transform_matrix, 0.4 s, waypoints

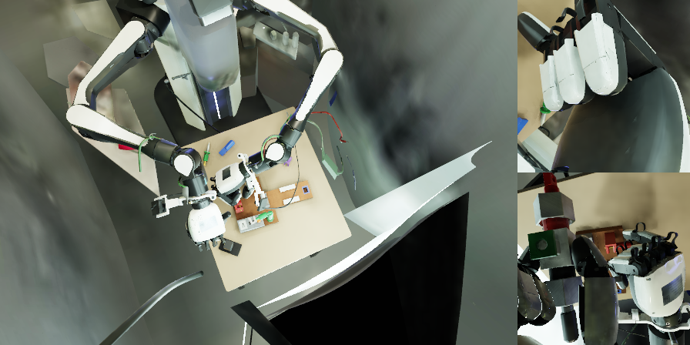R 513 -188 161, 5 42 -91, -99 12 0, 31, tips 43 101 66, 46 45 72, 22 75 5, 35 74 -9, 46 75 -28. L 434 -76 40, -14 2 -99, -16 -99 1, 34, tips 38 -104 73, 39 -44 75, 22 -73 14, 36 -74 -2, 51 -73 -16. Camera 766 -135 1452, -26 10 -96, 37 93 0
right matrix: -0.110 -0.993 0.047 0.513 -0.900 0.119 0.419 -0.188 -0.422 0.003 -0.907 0.161; gripper: 0.031; thumb: 0.043 0.101 0.066; index: 0.046 0.045 0.072; middle: 0.022 0.075 0.005; ring: 0.035 0.074 -0.009; little: 0.046 0.075 -0.028
left matrix: 0.977 -0.161 -0.138 0.434 -0.160 -0.987 0.015 -0.076 -0.139 0.007 -0.990 0.040; gripper: 0.034; thumb: 0.038 -0.104 0.073; index: 0.039 -0.044 0.075; middle: 0.022 -0.073 0.014; ring: 0.036 -0.074 -0.002; little: 0.051 -0.073 -0.016

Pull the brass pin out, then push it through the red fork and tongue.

right matrix: -0.111 -0.993 0.047 0.513 -0.900 0.121 0.420 -0.187 -0.422 0.005 -0.906 0.162; gripper: 0.015
left matrix: 0.977 -0.159 -0.142 0.433 -0.159 -0.987 0.014 -0.076 -0.142 0.009 -0.990 0.038; gripper: 0.002; thumb: 0.039 -0.093 0.070; index: 0.039 -0.052 0.072
